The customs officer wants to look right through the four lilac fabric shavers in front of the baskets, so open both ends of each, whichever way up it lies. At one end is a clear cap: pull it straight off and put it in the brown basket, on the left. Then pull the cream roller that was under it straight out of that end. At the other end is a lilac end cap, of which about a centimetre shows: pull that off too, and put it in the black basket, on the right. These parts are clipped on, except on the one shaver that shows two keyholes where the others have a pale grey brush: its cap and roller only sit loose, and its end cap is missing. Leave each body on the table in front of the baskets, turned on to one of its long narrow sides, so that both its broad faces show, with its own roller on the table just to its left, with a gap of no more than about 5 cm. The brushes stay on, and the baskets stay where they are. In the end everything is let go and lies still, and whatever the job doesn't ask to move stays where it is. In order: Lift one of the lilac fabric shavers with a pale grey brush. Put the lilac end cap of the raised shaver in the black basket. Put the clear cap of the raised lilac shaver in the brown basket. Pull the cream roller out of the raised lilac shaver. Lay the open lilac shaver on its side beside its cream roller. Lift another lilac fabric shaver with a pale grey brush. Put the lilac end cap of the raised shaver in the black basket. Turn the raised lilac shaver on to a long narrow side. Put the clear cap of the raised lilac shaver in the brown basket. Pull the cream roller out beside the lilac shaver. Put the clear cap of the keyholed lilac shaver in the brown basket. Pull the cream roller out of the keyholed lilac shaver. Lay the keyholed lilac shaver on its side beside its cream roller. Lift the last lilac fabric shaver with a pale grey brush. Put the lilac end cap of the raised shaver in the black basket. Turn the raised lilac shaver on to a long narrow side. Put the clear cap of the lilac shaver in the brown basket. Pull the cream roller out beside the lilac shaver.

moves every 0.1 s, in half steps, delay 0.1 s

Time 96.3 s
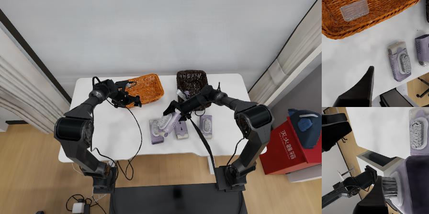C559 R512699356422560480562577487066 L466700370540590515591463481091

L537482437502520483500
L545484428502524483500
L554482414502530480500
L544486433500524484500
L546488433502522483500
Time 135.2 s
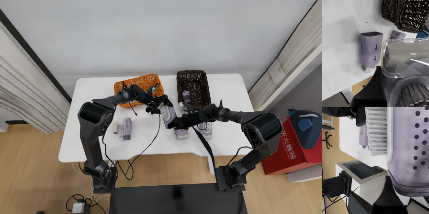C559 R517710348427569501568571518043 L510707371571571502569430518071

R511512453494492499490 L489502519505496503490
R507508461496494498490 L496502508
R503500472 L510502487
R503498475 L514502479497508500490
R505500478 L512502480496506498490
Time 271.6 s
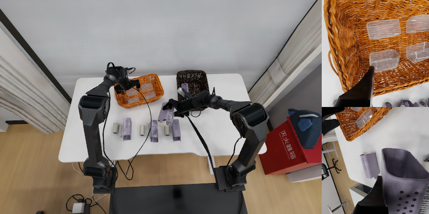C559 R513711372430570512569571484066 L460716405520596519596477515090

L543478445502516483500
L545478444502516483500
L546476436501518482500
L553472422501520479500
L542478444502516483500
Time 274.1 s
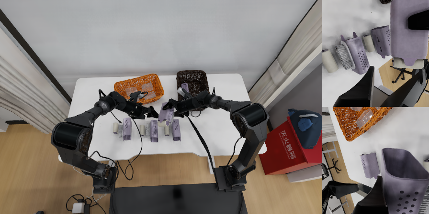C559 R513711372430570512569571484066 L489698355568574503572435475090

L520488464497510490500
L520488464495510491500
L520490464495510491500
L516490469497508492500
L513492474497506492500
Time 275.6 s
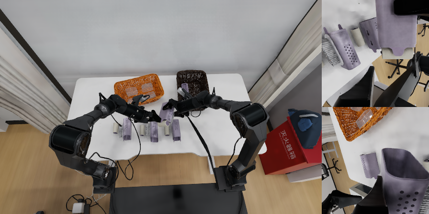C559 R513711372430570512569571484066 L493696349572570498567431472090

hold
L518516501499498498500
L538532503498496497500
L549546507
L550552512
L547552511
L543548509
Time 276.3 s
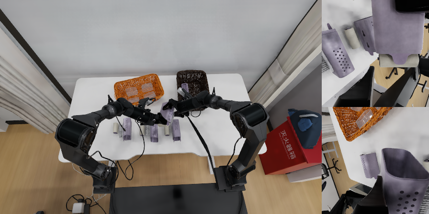C559 R513711372430570512569571484066 L502703348573568497565429474090

L526536510
L510522510
L500512510
L498510507501498502460
L498510507501498502460
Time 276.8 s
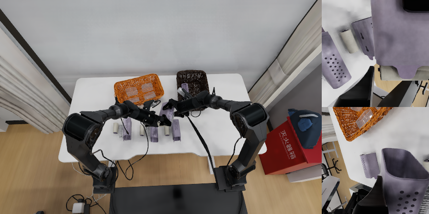C559 R513711372430570512569571484066 L506706348573568498565429474083

L498510507501498502460
L502500503500500500460
L502500503500500500460
L502500503500500500460
L498500491
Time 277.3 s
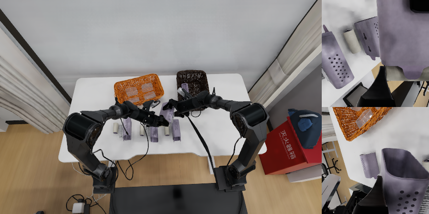C559 R514711372430570512569571485066 L505707349573569499566429474062

L495500478
L495500478
L493500472
R501498504 L492500468
R502498506 L493500465
R503498508 L494502467
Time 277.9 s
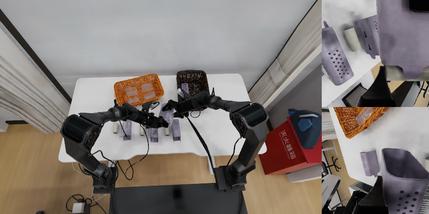C559 R512711370429570510569571486066 L504707346573569501567430475062

R506498511 L493502465
R506498511 L493504462497506500490
R505500509 L493504459497506500490
R505500509 L493504459497506500490
L494498477
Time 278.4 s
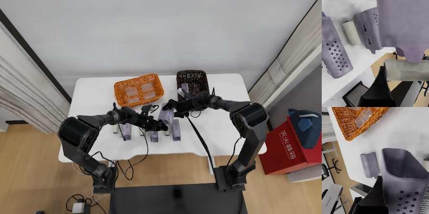C559 R513711371430571512569571483066 L503708342573569500567430474062

R495496494 L496496488
R495496494 L497496492
R495496494 L497496492
R495498494 L495496491
R495498494 L495496491
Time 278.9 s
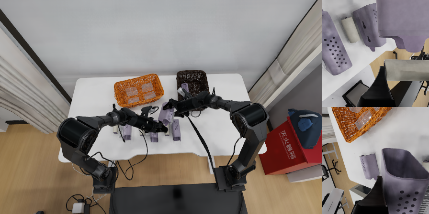C559 R514711372430571513569571484066 L503708341573569499566430474062

R496498495 L497498492
L498500497
hold
hold
hold
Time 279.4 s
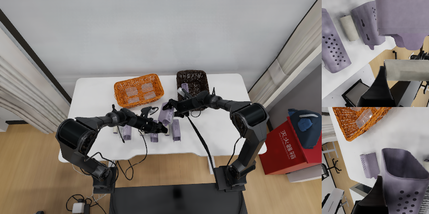C559 R513711371430570512569571484066 L503707340573568499566429474062

hold
R522506495498496491490 L507502502505508506490
R545512490496494482490 L514504504510516510490
R569518484495490474490 L520506510516524513490
R586522483494490467490 L524510511517528515490
R579522484494492469490 L520512512516524513490
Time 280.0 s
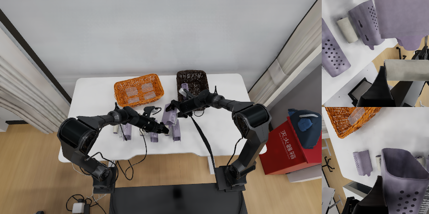C559 R519712370436576508575565487066 L505707340570571495565433464062

R582524481495492468490 L521512514517524515490
R586526480494490467490 L524512514518526516490
R582524481494492469490 L522510515517524515490
R585528479492492468490 L522510515517524515490
R589528478491492466490 L524512514517524515490
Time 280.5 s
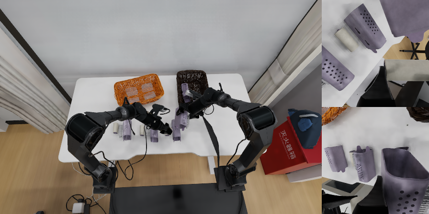C559 R535715367452588501588548492066 L509709342562578491562444445062

R584528477492492468490 L523510510516524513490
R588528476491490466490 L523510510516524513490
R591528474493490465490 L524510511517526515490
R584526477492492468490 L523510510514524514490
R588528476494492467490 L524510511516524513490
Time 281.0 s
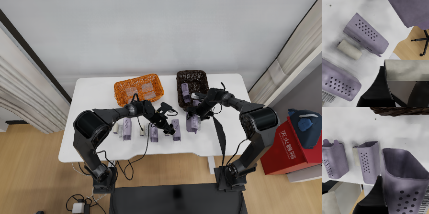C559 R550718363472596495596528498066 L513710344553584489555456429062

R591530477493492465490 L524510511517526515490
R584528477492492468490 L524508511516524513490
R577544478493494472490 L526508513517526515490
R572560479495494474490 L528510513520530515490
R555556482495496481490 L524508511516524513490
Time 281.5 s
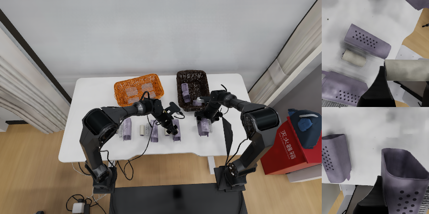C559 R565723360492599490599509505066 L517712345543590488543469415062

R535564493497498487490 L524508511516524513490
R520566497499500493490 L524508511514522512490
R515568496 L524508511516522510490
R512550496 L517506509512514509490
R512544496 L517504509512514509490
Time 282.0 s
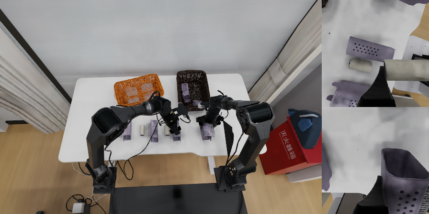C559 R570734358498599489600503507066 L521713347532594490529481406062

R509540495 L520504510512516509490
R511540494 L521504511513516507490
R509538493 L520506510512516506490
R509530493 L517504509509512505490
R509528493 L519504511509512505490
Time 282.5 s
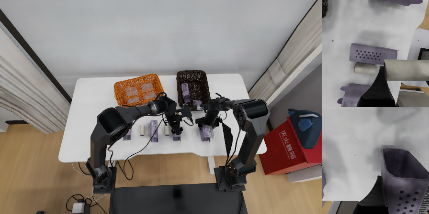C559 R570740359498599489600502506066 L524714348526596493520487403062

R509528493 L520504510512516506490
R508530491 L523504510513518507490
R508530491 L522504508513518507490
R508522491 L516502508509512505490
R508516491 L512502506507506502490
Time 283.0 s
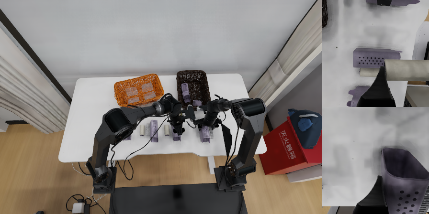C559 R570743359499599489600502506066 L526715349521598496510494401062

R508514491 L509500505
R510514490 L509500505
R508512491 L511500507
R507510492 L511500504
R505506496 L508500504
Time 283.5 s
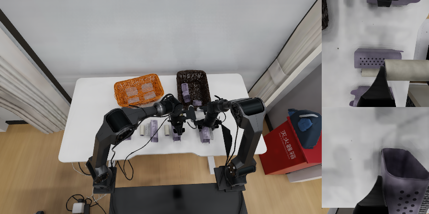C559 R571744358499599489600502506066 L527715349520598497509495401062

R503504498 L507500502
R503502498 L504500502
R503502498
R503502498
R503502498
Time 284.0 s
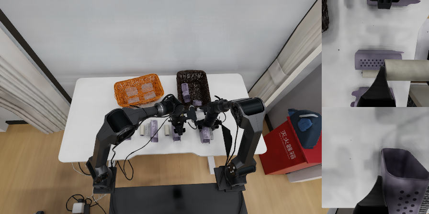C559 R571744358499599489600502506066 L527715349520598497508495400062

R503502498
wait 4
L505502503504506502490
L509502505508514507490
R502502499499500498519 L508502504507512505490
R502502499499500498519 L501502502504508505490
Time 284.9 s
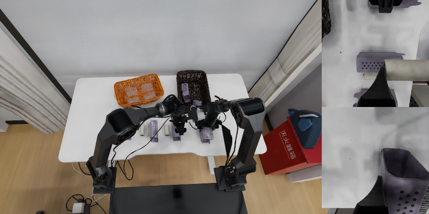C559 R571744358499599489600502507067 L529715350519598499506498400062

R502502499499502498514 L496502498
R498496501 L495502497
R495496504 L495500497
R497496502 L495500497
R497496502 L496500498
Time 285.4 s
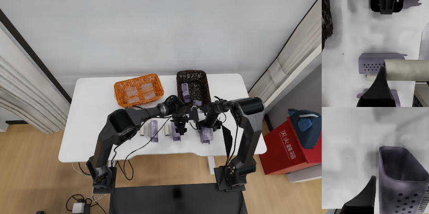C559 R572745357500599488600501506083 L529715351518598500504499400062

R497468505
R496440508
R513424510 L518510501
R531420511 L537518501
R540428509 L544522501
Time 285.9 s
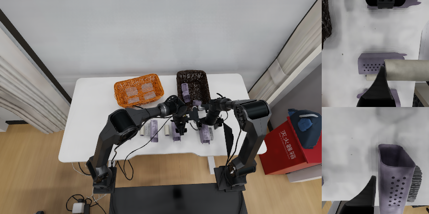C559 R572737359499599489600501505083 L530716351518598500503499400062

R556444507 L557530501
R571456505 L565536502
R581462505 L574540503
R559472504 L552530502
R557466504 L544540501
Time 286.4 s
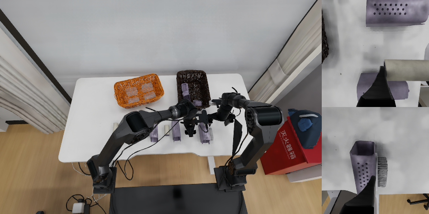C559 R586727360499599489600501504083 L544724351518598500501499400062

R561458506 L542552502
R558458505 L540550502
R542456505 L526562500
R528454503 L516572500
R517462502 L510558503
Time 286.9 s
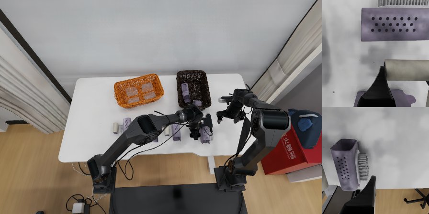C559 R596720360499599489600502504083 L549736350515599498501498400062

R507460489510496503500 L509554505
R500454477518498504500 L508554504
R493442462528498506500 L505550503
R488434456535500508500 L501546502
R487448467530500509500 L500530503
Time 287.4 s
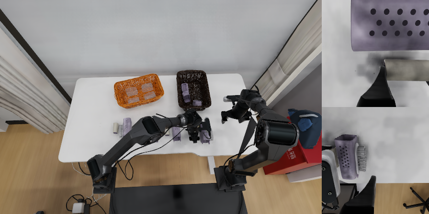C559 R597709355497600501600503505083 L550746350516599499502499400062

R488446469531500511500 L501516504
R487442464534500511500 L501512504
R488448469530500509500 L500512503
R486446466530500509500 L500512503499498498520
R485442458530500509500 L497510502499498498520
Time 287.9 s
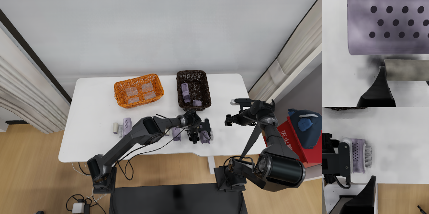C559 R596699349493597522600506505083 L551747351517599500502499400063

R485446461529498510500 L490482500500498500515
R483454465525496509500 L486446501
R485474481515496506500 L476418501500494497500
R488488491507496505500 L463404501500490497500
R490496497 L452410500500486497500
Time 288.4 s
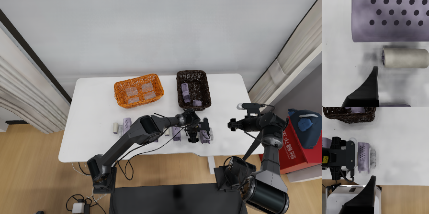C559 R594690342489592538599509505083 L548742350517598500503500400080

R492498499 L436426497500482497500
R492498499 L427438494500478497500
R493498501 L423446497502476496500
R494498499 L448456502503480495500
L448456502505480493500
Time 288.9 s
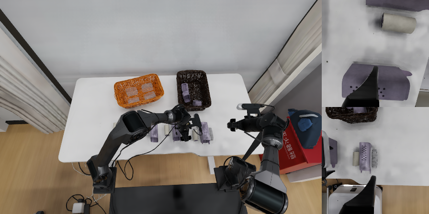C559 R593689342488592538599511506083 L534730348517599501516498401080

L440454501504478492500
L429450500504474492500
L447458504505480493500
L447458504505480493500
L439456500505478493500
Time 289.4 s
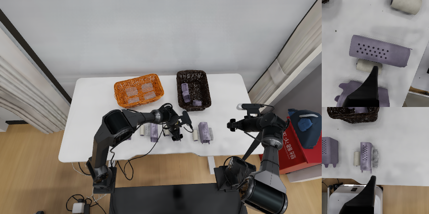C559 R593689342487591538599511507083 L520723347519598506531500405080

L428452499503474495500
L446460499503480495500
L444462501503478495500
L438460498505476493500
L426456497505474493500
